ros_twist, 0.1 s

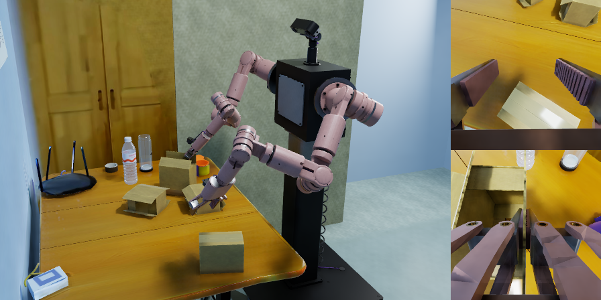R 443 -230 140, 51 -39 -77, -61 -79 0, 2. L 530 334 189, 18 -59 -79, -96 -29 -1, 72. Camera 936 1676 911, -32 -88 -34, -94 34 0

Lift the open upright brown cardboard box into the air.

right_twist: {linear: {x: 0.000, y: 0.000, z: 0.000}, angular: {x: 0.00, y: 0.00, z: 0.00}}
right_gripper: {position: 0.024}
left_twist: {linear: {x: 0.000, y: 0.000, z: 0.000}, angular: {x: 0.00, y: 0.00, z: 0.00}}
left_gripper: {position: 0.073}
